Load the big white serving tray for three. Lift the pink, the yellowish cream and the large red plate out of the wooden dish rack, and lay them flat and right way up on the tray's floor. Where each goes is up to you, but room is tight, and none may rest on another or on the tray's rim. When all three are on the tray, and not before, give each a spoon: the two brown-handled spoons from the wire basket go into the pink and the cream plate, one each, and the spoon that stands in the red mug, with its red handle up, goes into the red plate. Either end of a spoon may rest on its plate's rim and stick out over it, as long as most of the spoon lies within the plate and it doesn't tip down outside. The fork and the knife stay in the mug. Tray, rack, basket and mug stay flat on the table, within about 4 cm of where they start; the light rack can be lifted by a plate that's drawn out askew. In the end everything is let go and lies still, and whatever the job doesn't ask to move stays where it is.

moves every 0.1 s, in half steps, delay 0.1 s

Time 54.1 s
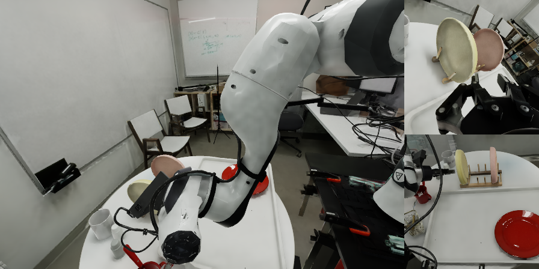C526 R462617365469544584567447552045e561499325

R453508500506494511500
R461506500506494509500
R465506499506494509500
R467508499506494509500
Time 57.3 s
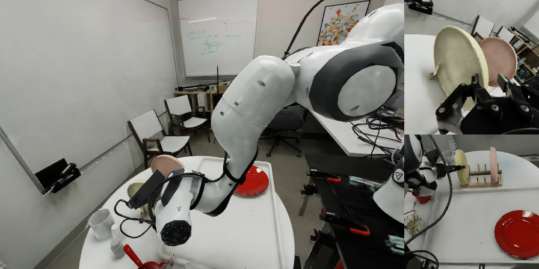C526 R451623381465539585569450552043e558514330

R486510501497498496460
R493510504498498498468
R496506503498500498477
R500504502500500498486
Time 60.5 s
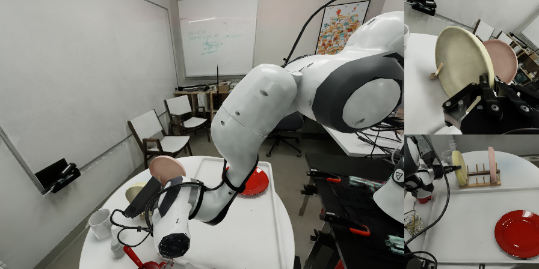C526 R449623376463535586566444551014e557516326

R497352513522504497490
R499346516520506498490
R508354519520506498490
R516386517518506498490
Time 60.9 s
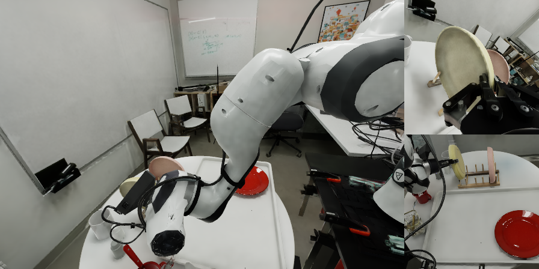C526 R446611375462532587566443550014e558510325

R520416516518506496490
R520438516518508496490
R518446519518508496490
R514446518518506498490
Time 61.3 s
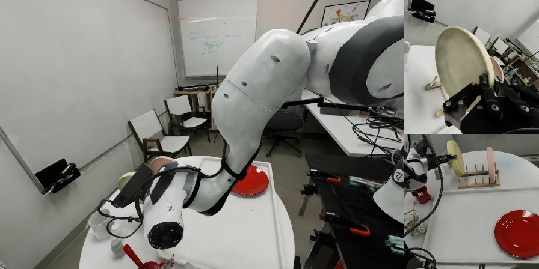C526 R447607375463532587565442549014e559505325

R510442518518506498490
R507448515514506499490
R506462509508504500490
R505480505
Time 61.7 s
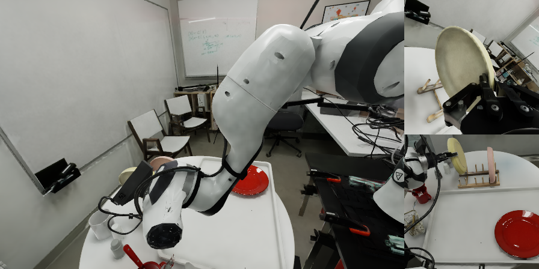C526 R448601377465527590566439544014e559504323

R503494504
R503504504
R500506502
R498504500
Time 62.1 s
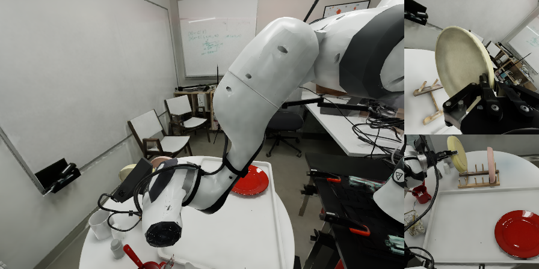C526 R449600378466526590566438543014e560503323

R496502499
R496502499
R496502499
R496502499
R496502499
R496502499
R496502499
R516502489495504507490
R534504479493510514490
R579504457485520526490
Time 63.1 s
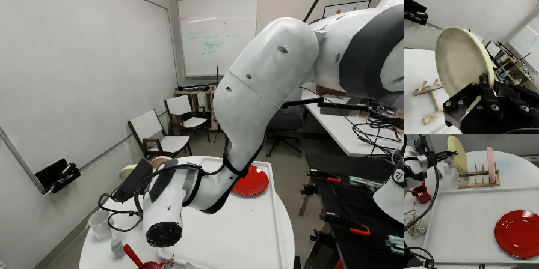C526 R449600377466526590568441543014e560501322

R620502438479530535490
R647502429472536545490
R659500428469540549490
R650508446466544554490
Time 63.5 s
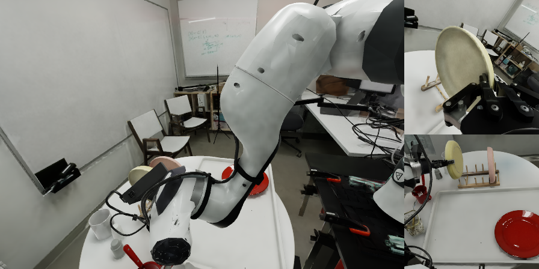C526 R465604367475532591585462536014e562496319

R636516466465546556490
R616528486465546558490
R599538496465546558490
R582552503461546559490
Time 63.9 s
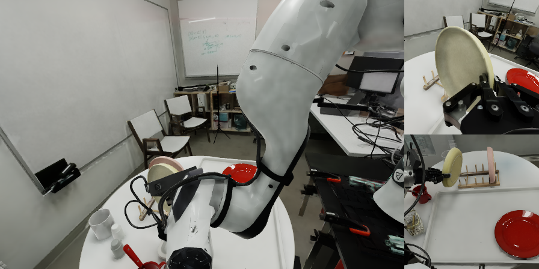C526 R482608363486541590598494518014e565488318

R573560505459546560490
R562564512459546560490
R558566513459546560490
R552568514459546560490
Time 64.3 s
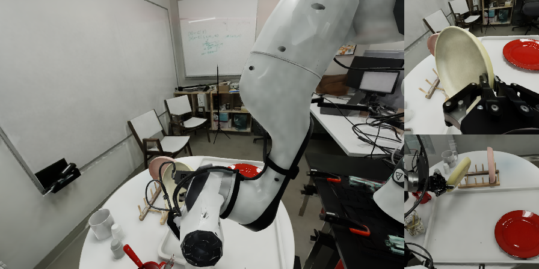C526 R491618364491553584597525494014e566486322

R548568515459548560490
R546568515459548560490
R542568518459546560490
R539568520461544559490
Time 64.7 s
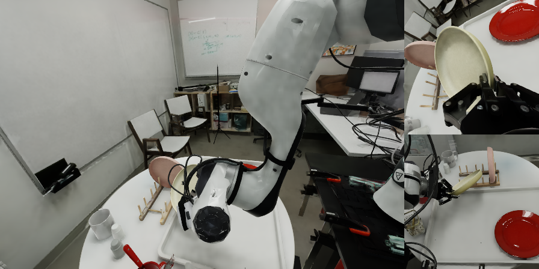C526 R498630367493567574580548464014e565487328

R537570521463544559490
R537574521463544559490
R537578519463544559490
R534590515466540554490
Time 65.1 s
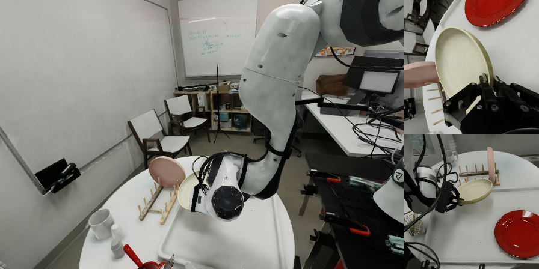C526 R503640370487576563551560439014e565488333

R531600514469536547490
R522602508478524531490
R507602503486514519490
R493584497490506510490
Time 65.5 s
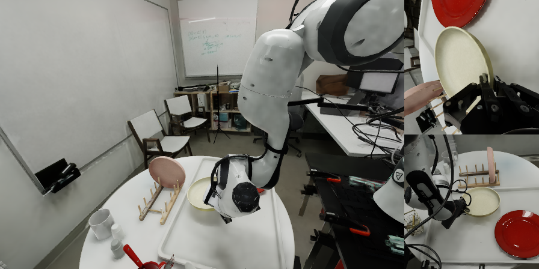C526 R509652372482580557529560425014e563495336

R485570497493500506490
R485546497495498503490
R485528497495496503490
R487518497496496503490
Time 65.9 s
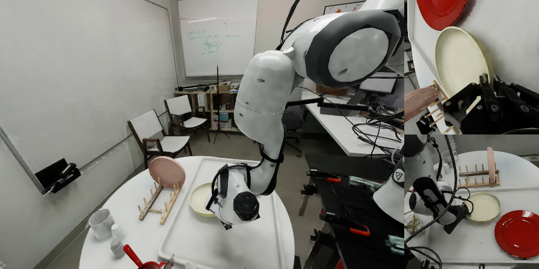C526 R508659372481580557527560424014e560501337

R491512498496496503490
R493512497
R495512497
R498512498
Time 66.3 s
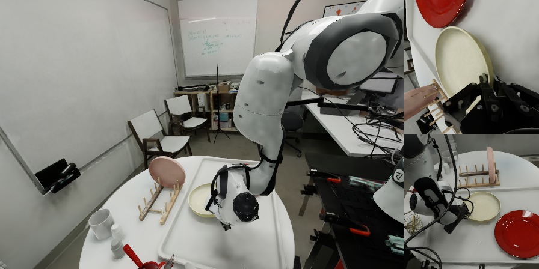C526 R507660372480580556527560424014e560502337

R498510500
R500506500
hold
hold
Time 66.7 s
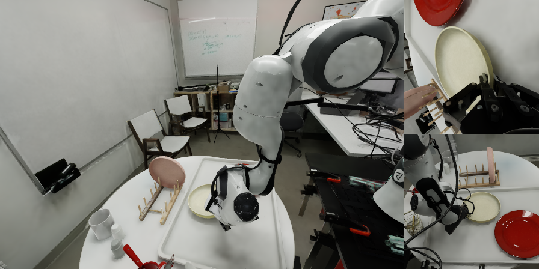C526 R507661372479581556527559424014e560503337

hold
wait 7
R502502498498500498514
R502502498498500498514
R502502498498500498514
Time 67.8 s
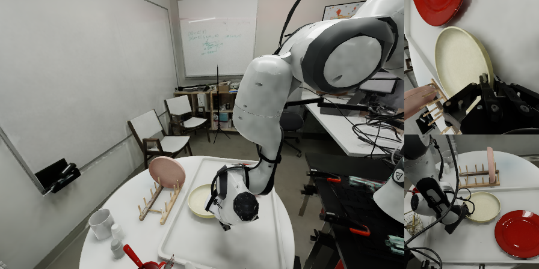C526 R507661371479581554527558423022e560503338

R501498504502500500506
R498494509
R496492509
R496492509
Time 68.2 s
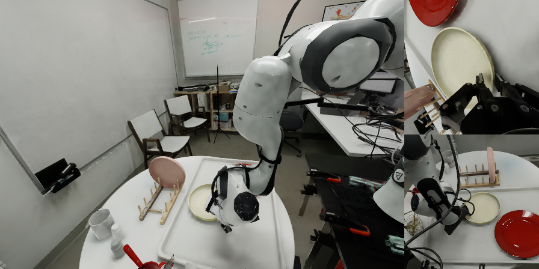C526 R507662371480582554527557423028e560503338

R498494509
R499494506
R499494506
R499494506
R499494504
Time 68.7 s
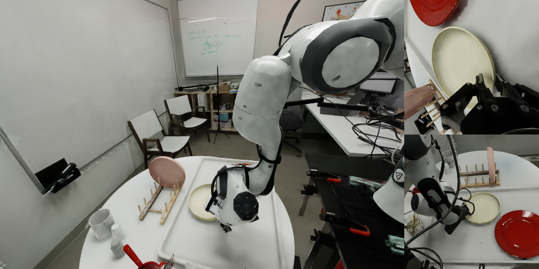C526 R507662372480581554527558423028e560503338

R500496502
R500496500
hold
hold
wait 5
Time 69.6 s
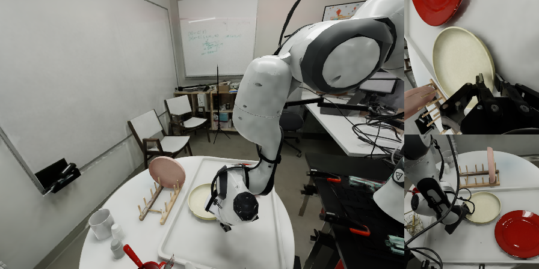C526 R507661372479581555528559424028e560503338

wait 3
R507486486
R513474473
R517432462
R521396453
